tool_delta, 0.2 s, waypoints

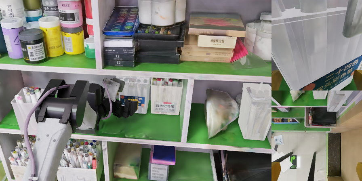R 362 261 451, 6 88 47, 99 -1 -11, 94. L -39 552 885, 62 10 77, 78 2 -63, 88. Camera 624, 0 51 86, 100 0 0

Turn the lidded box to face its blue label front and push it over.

R500500500500500500500 L479509522511497495499
